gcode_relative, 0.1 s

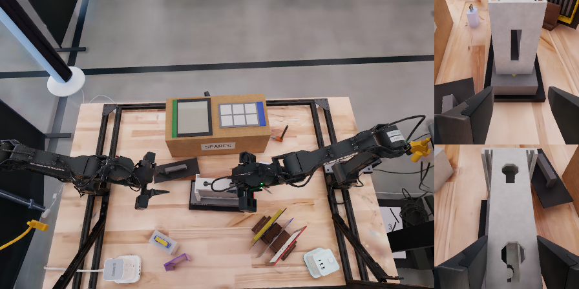R -45 -39 164, 6 72 -69, 100 -8 0, 38. L -28 179 137, -7 -86 -51, -100 8 0, 45. Camera -291 9 1034, 41 -1 -91, -3 -100 -1

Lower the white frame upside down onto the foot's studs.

T1 G91 G1 X0.0 Y1.8 Z0.1 A0.0 B0.0 C0.0 S0.0
T2 G91 G1 X0.0 Y0.0 Z0.0 A0.0 B0.0 C0.0 S44.5
